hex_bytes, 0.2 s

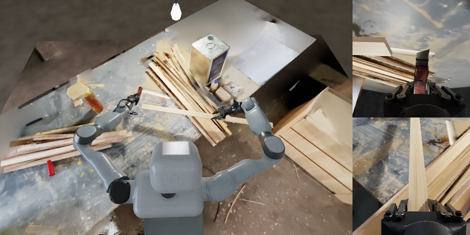R 274 1175 642, -65 75 12, 20 1 98, 43. L -323 1181 855, 24 49 84, -97 10 22, 28. Camera 1325, 0 88 47, 100 1 0

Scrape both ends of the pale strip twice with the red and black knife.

800800800800800800FFF97B9D29077DB9707F4FFF
